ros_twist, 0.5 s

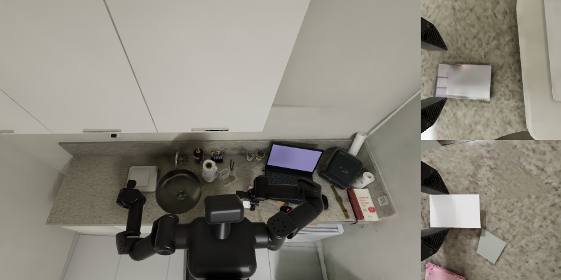R 256 -246 30, -1 -2 -100, 99 -15 -1, 48. L 242 564 41, -2 0 -100, -9 -100 0, 68. Camera -112 36 1460, 54 0 -84, -1 -100 -1

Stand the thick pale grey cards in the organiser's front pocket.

right_twist: {linear: {x: 0.083, y: 0.257, z: 0.009}, angular: {x: 0.00, y: -0.02, z: -0.23}}
right_gripper: {position: 0.034}
left_twist: {linear: {x: 0.007, y: -0.015, z: -0.056}, angular: {x: -0.01, y: 0.00, z: -0.07}}
left_gripper: {position: 0.068}
